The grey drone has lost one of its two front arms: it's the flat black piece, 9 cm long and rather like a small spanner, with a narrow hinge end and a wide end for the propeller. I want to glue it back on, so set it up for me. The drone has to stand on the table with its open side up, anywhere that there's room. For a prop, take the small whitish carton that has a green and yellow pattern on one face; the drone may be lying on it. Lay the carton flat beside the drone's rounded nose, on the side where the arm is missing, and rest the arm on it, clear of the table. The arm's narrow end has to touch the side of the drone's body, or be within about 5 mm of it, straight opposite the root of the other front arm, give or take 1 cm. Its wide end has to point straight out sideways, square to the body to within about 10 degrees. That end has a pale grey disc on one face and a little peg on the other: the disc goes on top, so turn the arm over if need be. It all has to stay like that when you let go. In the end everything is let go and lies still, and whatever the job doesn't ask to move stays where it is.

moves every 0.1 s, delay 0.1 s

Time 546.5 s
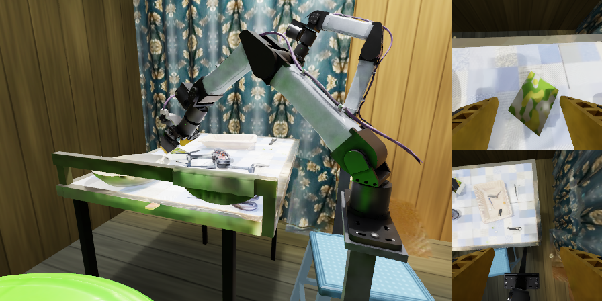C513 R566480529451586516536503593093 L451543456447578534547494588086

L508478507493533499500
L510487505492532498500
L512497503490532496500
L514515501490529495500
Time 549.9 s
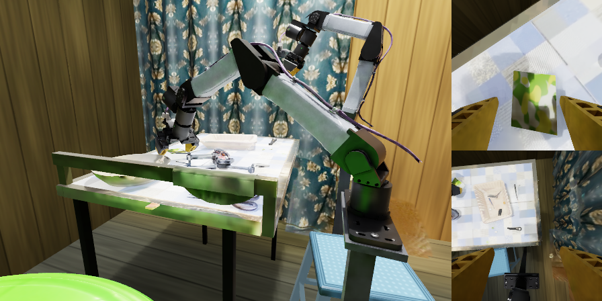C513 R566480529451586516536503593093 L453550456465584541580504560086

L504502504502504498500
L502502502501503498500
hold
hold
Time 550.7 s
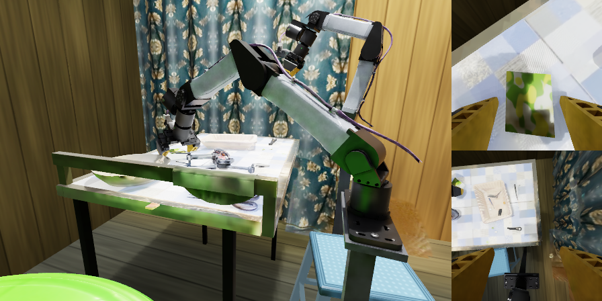C513 R566480529451586516536503593093 L454551457468584544582501557086

L500497500
L500497500
R500500500500500500460 L500497500500500500461
R500500500500500500460 L500497500500500500461
R500500500500500500461 L500497500500500500482
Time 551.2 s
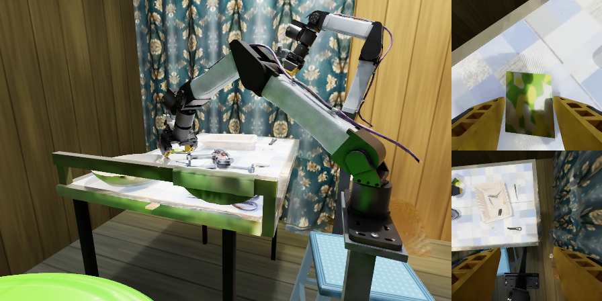C513 R566480529451586516536503593054 L454551457468584544582501557056

R500500500500500500481 L500497500500500500492
R500500500500500500491 L500497500500500500492
L500497500500500500492
L500498500
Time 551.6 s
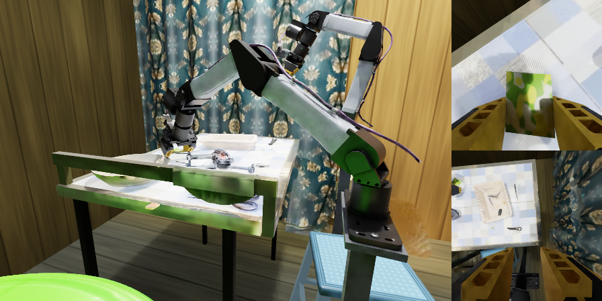C513 R566480529451586516536503593035 L454551457468584545583501556056

hold
R496506500501495498500 L501496499
R491513500502491496500 L502493499
R482529498503479492500 L501481499
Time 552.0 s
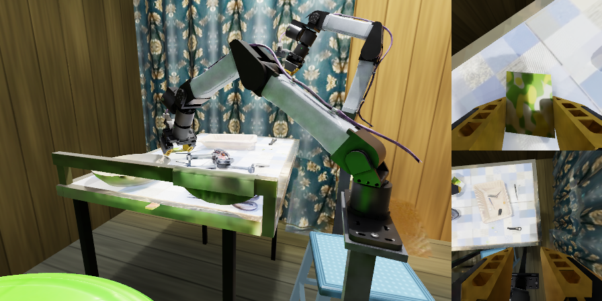C513 R566481529452586516534502594035 L454550457468583545583501556056

R473544497505469489500 L501471499501500501490
R467555494506460488500 L503455499
R465557491506455489500 L506444498502499501490
R468556487506452491500 L516435499502493500490
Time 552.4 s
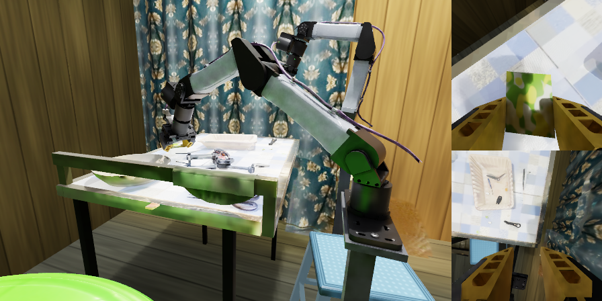C513 R560497528463593504503497600035 L453544458468584545583501556056

R470556484505451493500 L527431499502488499490
R475558479503450494500 L545442495499479494490
R478559477502450494500 L561453496497472492490
R482560473500449495500 L575471489495464490490
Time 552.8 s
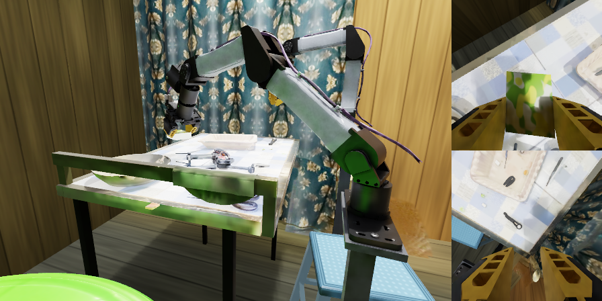C513 R554513524473596494463495593035 L460532458467585542577498564056

R486560471499449496500 L579487479492458489490
R493559469497450496500 L575492467491453493490
R497557468496451497500 L568489460492451498490
R499545472496459498500 L562483451494451505490
